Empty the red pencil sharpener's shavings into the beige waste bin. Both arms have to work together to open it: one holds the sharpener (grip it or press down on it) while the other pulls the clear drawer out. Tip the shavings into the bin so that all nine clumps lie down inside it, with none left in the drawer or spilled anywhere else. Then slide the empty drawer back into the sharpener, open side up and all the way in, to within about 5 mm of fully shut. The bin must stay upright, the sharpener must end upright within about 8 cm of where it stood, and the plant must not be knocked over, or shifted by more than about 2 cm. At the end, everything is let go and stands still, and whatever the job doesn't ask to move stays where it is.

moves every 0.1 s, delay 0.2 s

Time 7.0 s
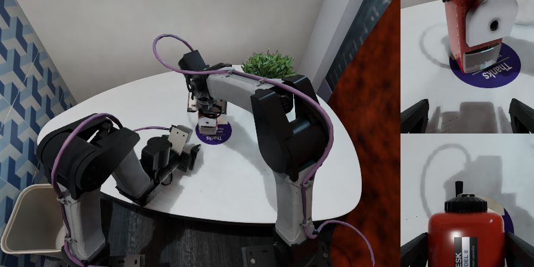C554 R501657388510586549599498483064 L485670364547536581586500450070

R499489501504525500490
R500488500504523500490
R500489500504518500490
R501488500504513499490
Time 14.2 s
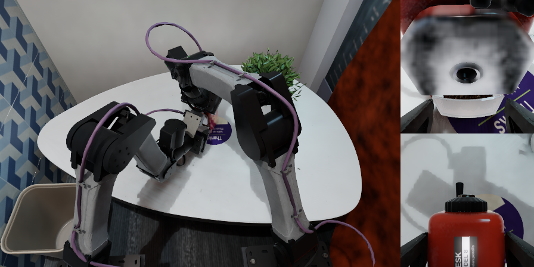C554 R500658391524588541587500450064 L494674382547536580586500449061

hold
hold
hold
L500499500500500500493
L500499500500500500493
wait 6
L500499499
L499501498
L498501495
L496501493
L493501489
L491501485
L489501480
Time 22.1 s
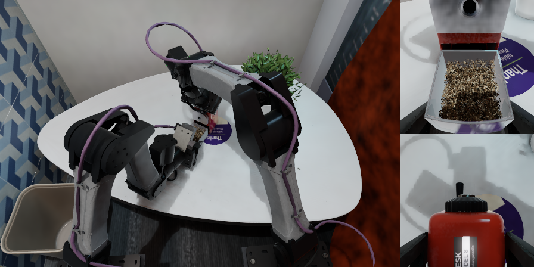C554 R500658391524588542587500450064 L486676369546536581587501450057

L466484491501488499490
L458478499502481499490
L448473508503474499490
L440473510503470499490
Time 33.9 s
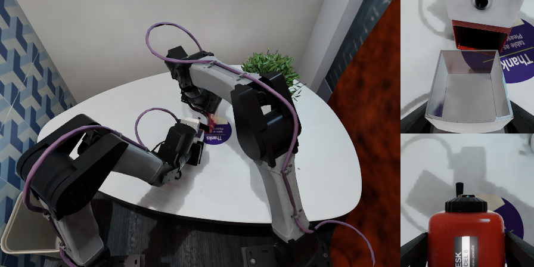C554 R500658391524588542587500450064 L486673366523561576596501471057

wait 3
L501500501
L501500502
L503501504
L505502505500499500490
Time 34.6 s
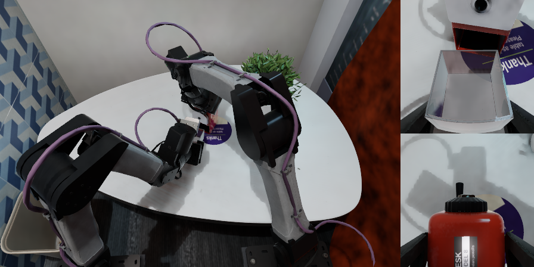C554 R500658391524588542587500450064 L486672366523560576596500471057

L506503507
L506503509500498501490
L505502509
L504502508
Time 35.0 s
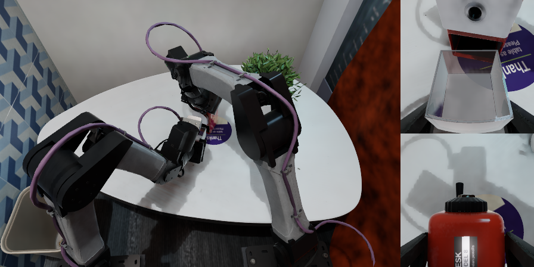C554 R500658391524588542587500450064 L488672368523560577596500471057

L502503505
R501500498 L501502505
R501501498 L499502502
L499501501
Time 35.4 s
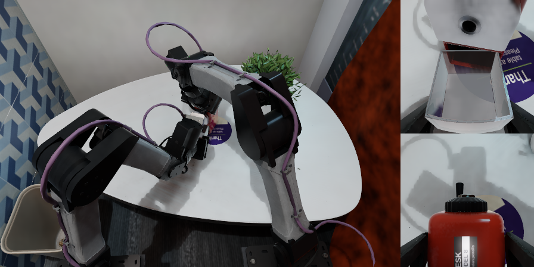C554 R500658392524588542587500450064 L490673371522559577596501472057

R501500499 L500500500
R501500498 L501499500500500500490
L504497499
L506494498501501500490
L507493499
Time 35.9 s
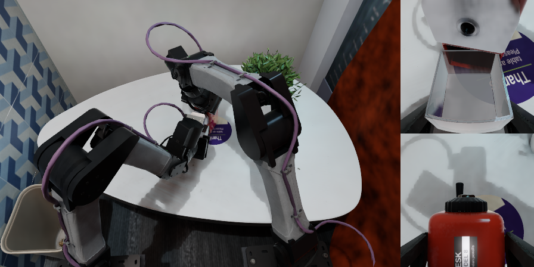C554 R500658392524588542587500450064 L490673371522560577596501472057

L507492499
L507492499
L507493499
L507493500501503497490
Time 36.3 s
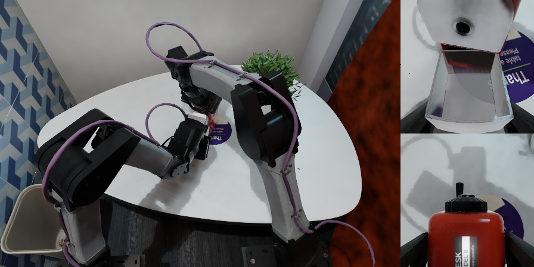C554 R500658392524588542587500450064 L490673370520560578596503472057

L507493501502504497490
L507494502503505497490
L507495504505507496490
L506496506507508495490
L507496507508510494490
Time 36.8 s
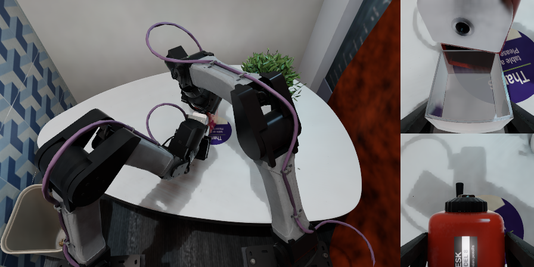C554 R500658392524588542587500450064 L490673370520559578596503472057

L508496507508511494490
L508496507508511495490
L508497507508511495490
L507497507508511495490
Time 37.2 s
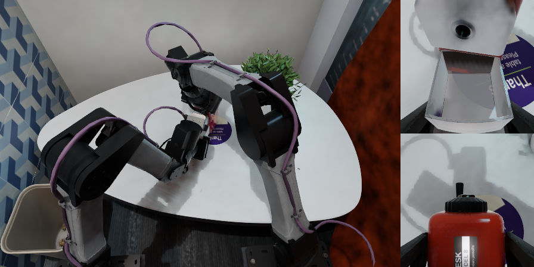C554 R500658392524588542587500450064 L491674373526554580594502467057

L507498508507511495490
L506499509507511496490
R500500498 L506499510507510496490
R500500497 L506500512506509496490
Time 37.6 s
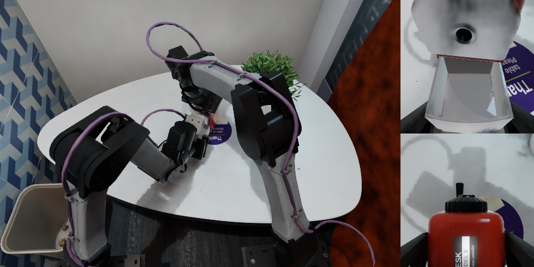C554 R501658392524587542587500450064 L491674375533549581592501461057

R500500497 L507500513506509496490
R500500497 L507500513505508497490
R500501497 L506499510504507498490
R500501497 L504499507503506498490
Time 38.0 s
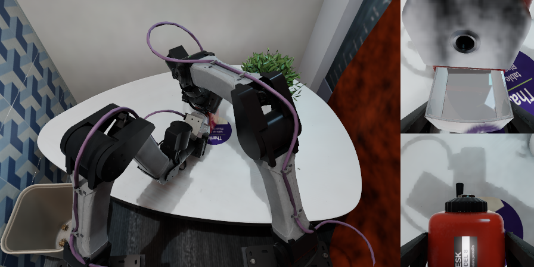C554 R501658392524587542586500450064 L493675379540543581590501456057

R500500497 L502499503502504499490
R500501497 L501500501501504499490
R500500498 L501500500501503500490
R500500498 L501500500501503500490
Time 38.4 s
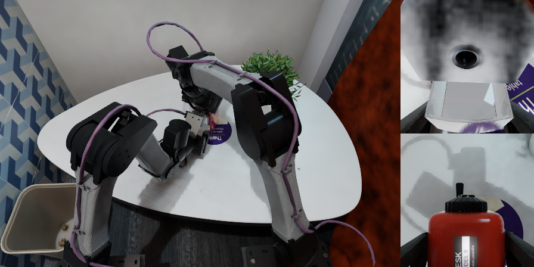C554 R501658392524587542586500450064 L494675381542541581589500454057

R500501498 L501500500501503500490
R500500498
R500500498
R500501498
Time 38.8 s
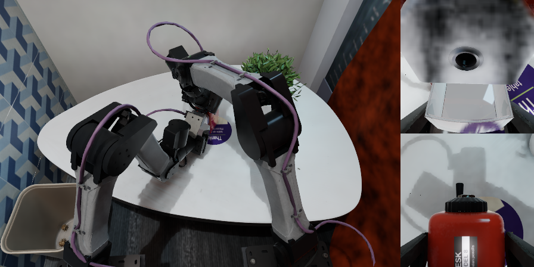C554 R501658392524587542586500450064 L494675381543540581588501452057

R500500498
R500500498
R500500498
R500501498
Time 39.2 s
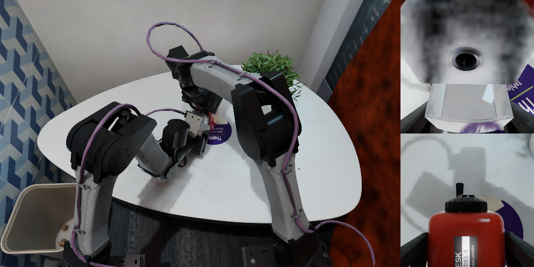C554 R501658392524587542586500450064 L494675381544540580588501452057

R500501498
R500501498 L500500499499500500514
R500500498 L500500499499500500511
R500500498 L500500500499500500507
R500500498
R500500498
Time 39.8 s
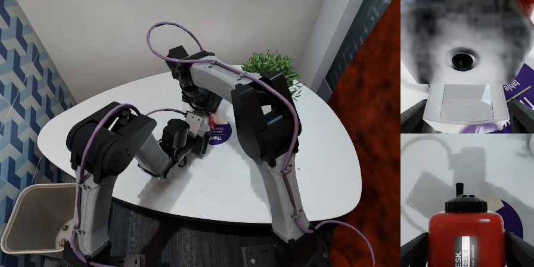C554 R501658392524587542586500450064 L494675381545540580587500451067

R500501498
R500501498
R500500498 L496501497
R500500498 L495501494
R500500498 L489500486
R500500498 L484499479
R500500498 L480494485503500498500
R500500498 L478488497507500496500
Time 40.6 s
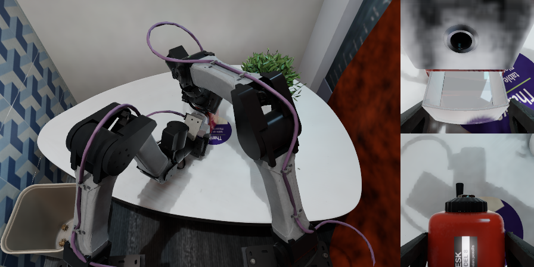C554 R501658392524587542586500450064 L492678377544544578587500451067

R500500498 L484486512508501495500
R500500498 L493488519508502496500
R500501498 L504492520506503498500
R500500498 L511497520503503499500
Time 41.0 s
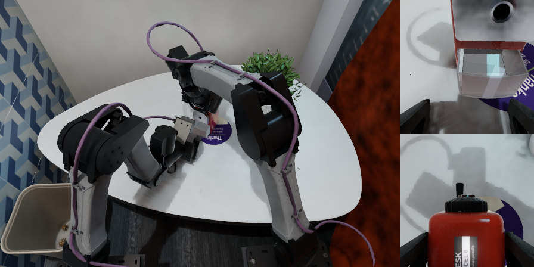C554 R501658392524587542586500450064 L485676378544539581588499453067

R500500498 L510500514
R500500498 L507504510
R500500498 L504510504498501502500
R500500498 L502512502497501502500
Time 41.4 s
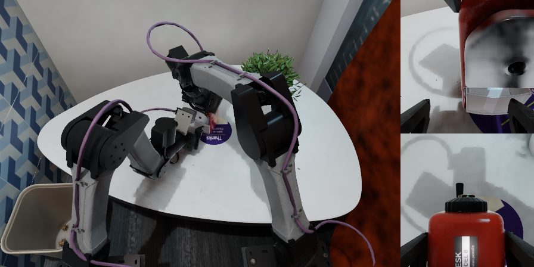C554 R501658392524587542586500450064 L488672385546533582587500451067

R500500498 L501509502
R499500498 L501507502
R499500498 L501506502
R499500498 L500505502
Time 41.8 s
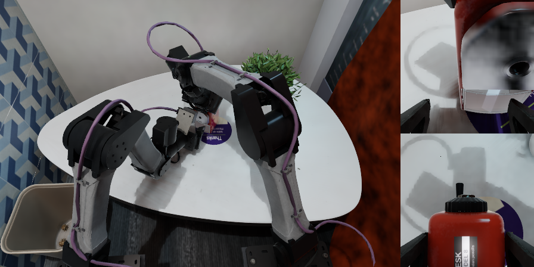C554 R501658392524587542586500450064 L489674385547535581587499450067

R499500498 L499505499
R500500498 L498503496
R499500498 L495501486
R499500498 L492499477
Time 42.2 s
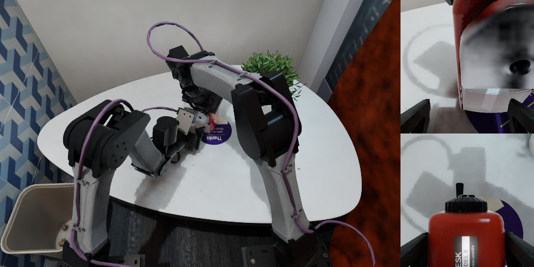C554 R501658392524587542586500450064 L489674385547536581587499450067

R499500498 L490494469
R499500498 L492482470503499500500
R500500498 L497474476506499498500
L500475480506499498500
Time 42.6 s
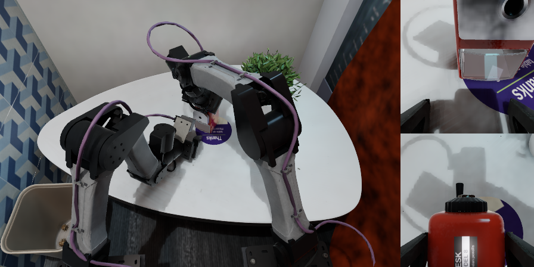C554 R501658392524588542586500450064 L485677376546541579587499450067

L499481486505499498500
L498485489504499499500
L499488494503499499500
L499489496503499499500
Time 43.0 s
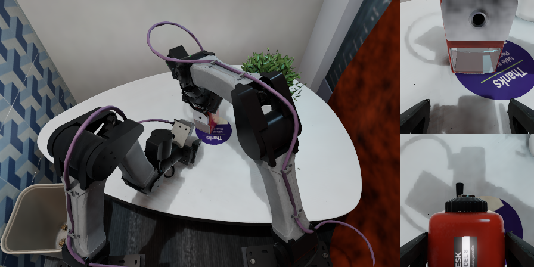C554 R501658392525588541586500450064 L486673371547539579586500449067

L500490497503499499500
L500491497502499499500
L500491497502499499500
L500491497
L499493497
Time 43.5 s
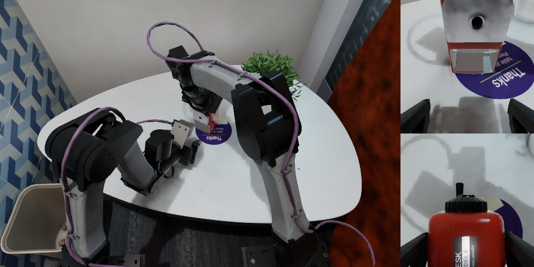C554 R501658392524588541586500450064 L486672371547538580586500450067

L499497498
hold
hold
hold
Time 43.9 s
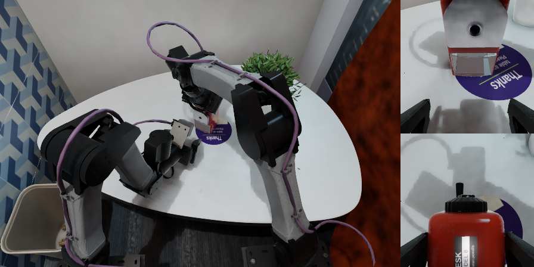C554 R501658392524588541586500450064 L485671370546537581587501450067

hold
hold
hold
R500501499500500500519
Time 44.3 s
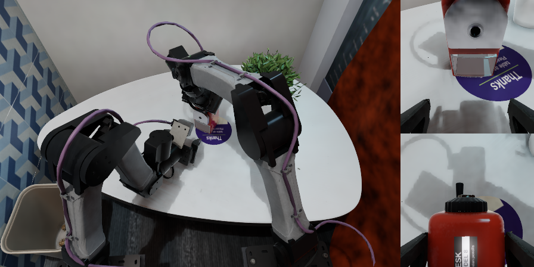C554 R501658392524588541586500450064 L485670370546536581587501450067

R500501499500500500519
R500497506504501500512
R498486521511502502500
R497481526514503503500
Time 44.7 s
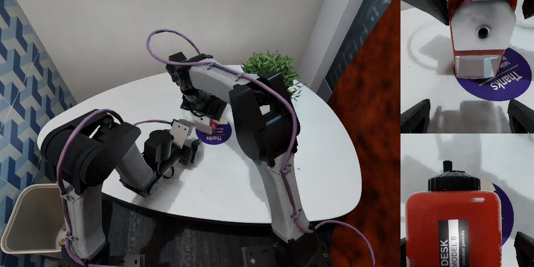C554 R501663385526592530588491453082 L485670370546536581587500450067

R497480525514503503500
R496479524514503503500
R494479522513502504500
R493476519512502504500
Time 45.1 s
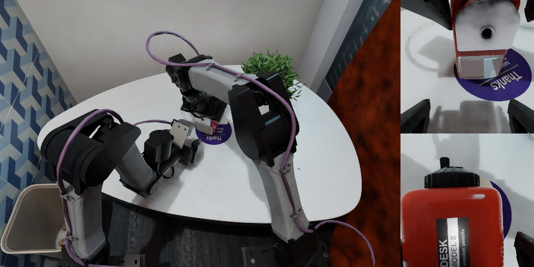C554 R502662385527591532587491452082 L485670370546536581587500450067

R492473517512502505500
R490466513511502504500
R489461508511502504500
R488456505511502504500
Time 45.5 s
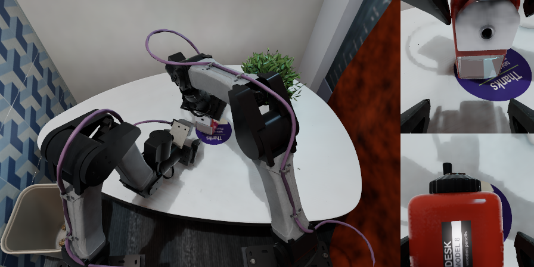C554 R502661386527591532587491452082 L485670370546536581587500450067

R487456502510502504500
R489456502511502504500
R490456503511502505500
R492461504511502505500
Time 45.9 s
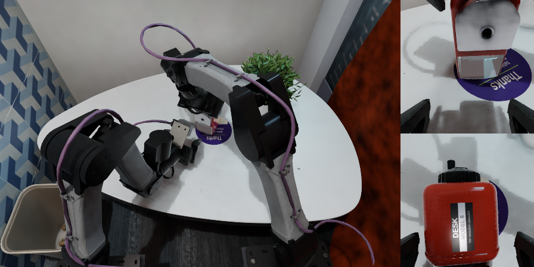C554 R499655384527591533587491452082 L485670370546536581587500450067

R492465507511502505500
R493470509511502505500
R493473511511502505500
R493475512511502505500
